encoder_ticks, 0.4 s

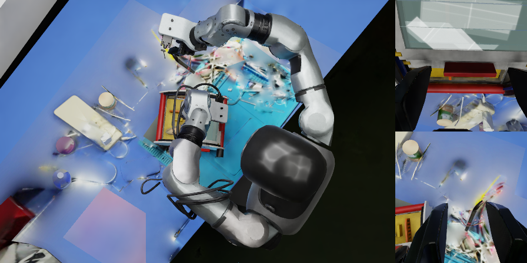R joints -103 -61 55 26 103 73 -15, 398 -145 234, 58 20 -79, 32 -95 0, 34. L joints -117 18 -105 12 -17 18 -68, 281 -32 109, 12 8 -99, -47 88 2, 73. Camera 130 154 1206, 10 -15 -98, -84 -55 0
875,1359,2672,2340,3224,2878,1881,34,711,2254,858,2181,1857,2249,1269,73

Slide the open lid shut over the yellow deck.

875,1359,2672,2340,3224,2878,1881,34,713,2254,857,2180,1860,2249,1270,64
